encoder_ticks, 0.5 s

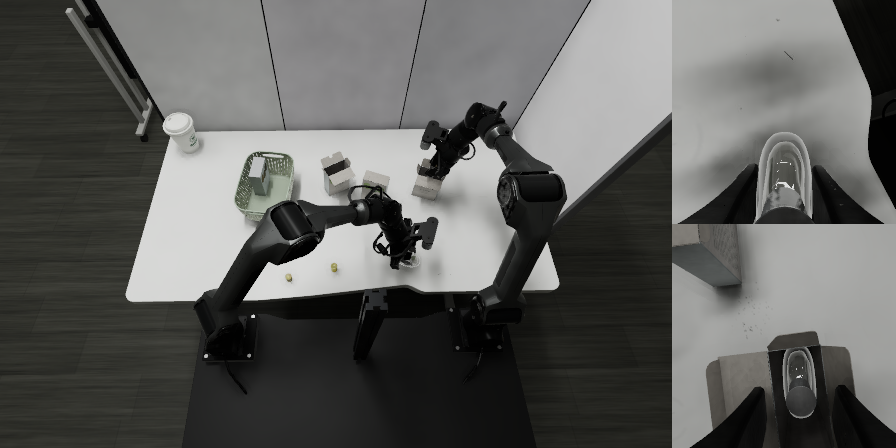R joints 4 113 -90 20 60 -70, 416 -239 135, 16 32 -93, 89 -45 0, 36. L joints -58 130 -93 -29 43 71, 182 -160 47, -17 -42 -89, -93 37 0, 28. Camera -197 49 934, 48 -1 -88, -3 -100 -1
2097,3331,1025,2275,2736,1246,36,1387,3527,993,1719,2538,2851,28

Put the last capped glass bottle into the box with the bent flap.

2067,3303,1029,2285,2762,1214,29,1421,3453,997,1758,2585,2772,18
